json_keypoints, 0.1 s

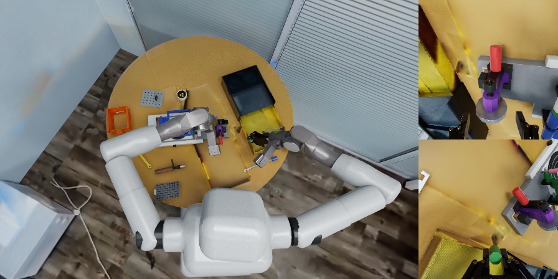R 403 -157 102, 27 52 -81, 51 64 58, 17. L 473 2 130, 27 -25 -93, -6 96 -27, 69. Camera 38 52 1227, 31 -1 -95, -2 -100 0
{"right": {"points": [370.9, -219.4, 199.9, 393.7, -168.9, 91.9, 412.3, -145.4, 113.0]}, "left": {"points": [440.2, 31.6, 241.3, 470.3, 44.6, 117.6, 475.5, -40.8, 141.8]}}

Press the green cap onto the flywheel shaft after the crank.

{"right": {"points": [357.5, -210.2, 197.1, 397.1, -148.2, 101.8, 407.3, -137.4, 115.1]}, "left": {"points": [447.6, 30.0, 244.6, 477.6, 44.5, 120.9, 482.7, -42.0, 144.6]}}
